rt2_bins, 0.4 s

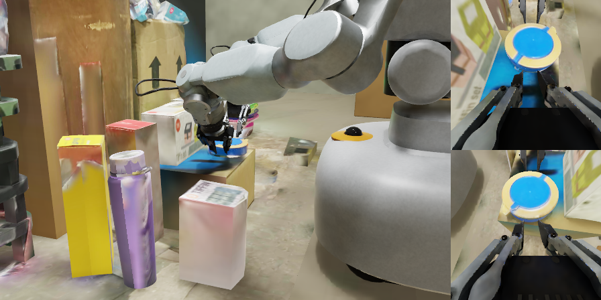R 457 -156 183, -10 66 -74, 99 14 0, 26. L 443 -28 181, 10 -70 -71, -99 -14 0, 26. Camera 53 1054 529, 32 -90 -29, -94 -33 0

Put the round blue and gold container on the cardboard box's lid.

0 129 117 126 125 128 126 183 129 141 125 130 128 130 183
